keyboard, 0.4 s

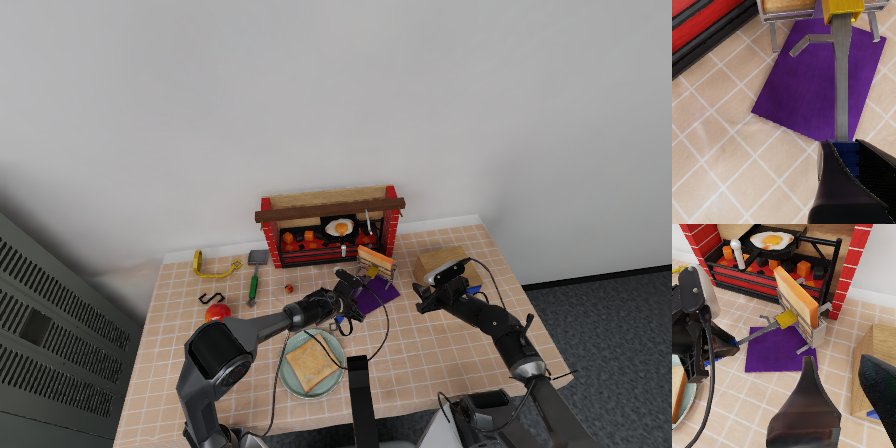R 196 712 405, -43 54 72, 86 1 50, 36. L 12 862 434, 34 82 45, 79 1 -61, 18. Camera 939, -2 76 65, 100 3 0

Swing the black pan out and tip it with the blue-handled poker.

R> x1 L> a12 f14 s21 k2 q13 j2 x18
